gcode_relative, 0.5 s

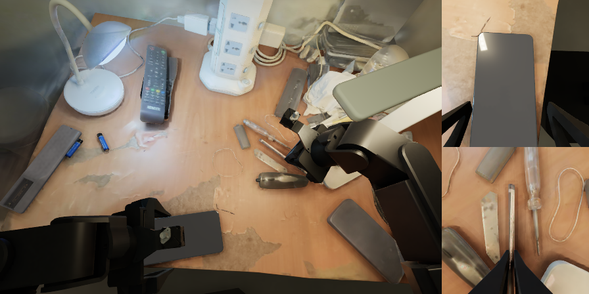R 547 -270 23, 22 23 -95, 71 -70 0, 6. L 409 8 29, 0 -59 -81, -100 -1 1, 88. Camera 399 -29 480, 38 -17 -91, -13 -98 13

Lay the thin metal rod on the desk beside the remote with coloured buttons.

T1 G91 G1 X14.4 Y60.6 Z17.3 A-0.1 B-0.2 C-13.1 S0.0
T2 G91 G1 X45.6 Y39.1 Z14.9 A2.3 B1.7 C13.7 S88.7
